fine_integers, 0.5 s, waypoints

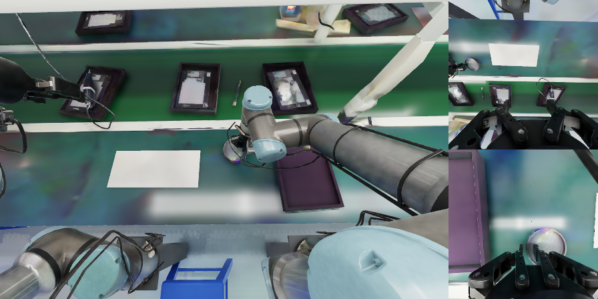R 403 -94 42, 0 0 -100, -1 100 0, 28. L 373 367 400, 44 1 -90, -2 100 0, 87. Camera 77 -11 753, 41 1 -91, -1 -100 -2
40327,-9385,4245,88,-31391,15,2777,37270,36674,40017,-272,26864,9,8743

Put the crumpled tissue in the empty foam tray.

40298,-9407,6935,89,-31368,22,7311,37270,36673,40019,-273,26864,8,8749
